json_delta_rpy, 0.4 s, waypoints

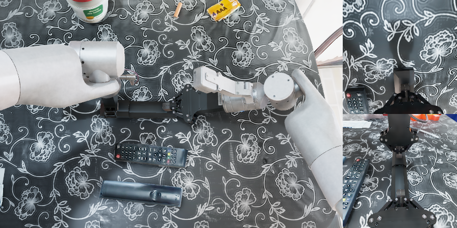R 431 -32 27, 1 91 -42, 100 0 2, 0. L 432 93 28, 0 0 -100, 100 0 0, 0. Camera 152 -10 878, 29 -3 -96, -1 -100 3

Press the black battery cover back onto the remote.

{"right": {"position": {"x": -5.0, "y": -4.2, "z": -11.7}, "rotation": {"roll": -1.4, "pitch": 0.9, "yaw": 0.0}}, "left": {"position": {"x": -1.1, "y": -1.0, "z": -8.8}, "rotation": {"roll": 0.0, "pitch": 0.1, "yaw": -0.3}}}
